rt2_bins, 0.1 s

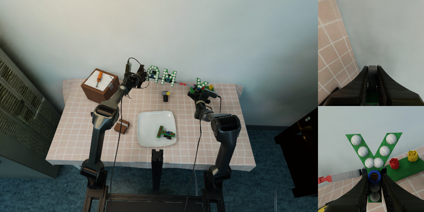R 497 -252 138, 95 -7 -30, -18 -93 -33, 20. L 610 91 151, 75 -24 -61, 59 -17 79, 12. Camera -190 -1 1019, 54 -1 -84, 1 -100 2

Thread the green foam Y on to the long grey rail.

0 128 130 129 122 129 127 207 128 128 128 128 128 128 255
